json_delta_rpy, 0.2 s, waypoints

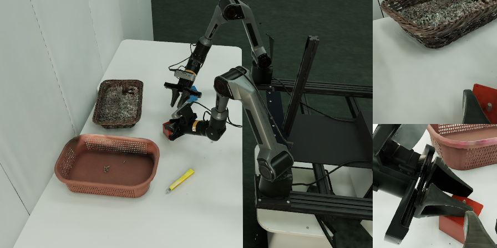R 347 -50 112, 30 85 -43, 94 -33 0, 22. L 364 17 62, 81 -45 -38, -49 -87 -1, 30. Camera 215 966 968, 6 -73 -69, -100 -9 1

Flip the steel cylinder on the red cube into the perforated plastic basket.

{"right": {"position": {"x": -0.2, "y": 4.3, "z": 5.9}, "rotation": {"roll": 2.0, "pitch": 0.1, "yaw": 0.6}, "grip": 0.23}, "left": {"position": {"x": 2.8, "y": -1.2, "z": -1.4}, "rotation": {"roll": -0.7, "pitch": -0.4, "yaw": 0.2}}}
